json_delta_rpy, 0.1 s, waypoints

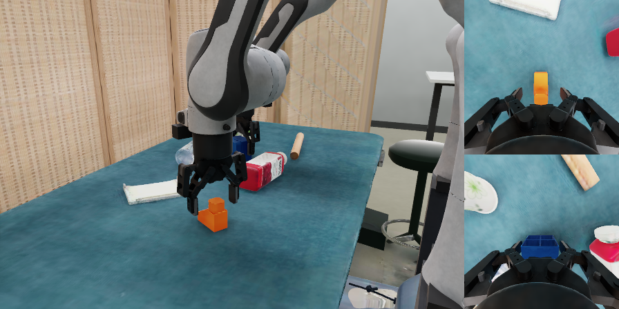R 594 -152 30, 0 0 -100, -89 45 0, 85. L 447 251 44, -1 -1 -100, -44 -90 1, 85. Camera 88 838 372, 45 -84 -31, -88 -48 0

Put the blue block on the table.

{"right": {"position": {"x": 0.3, "y": -0.2, "z": 4.1}, "rotation": {"roll": 0.0, "pitch": 0.2, "yaw": 0.0}}, "left": {"position": {"x": 0.0, "y": 0.4, "z": 2.8}, "rotation": {"roll": 0.2, "pitch": -0.1, "yaw": -0.1}}}
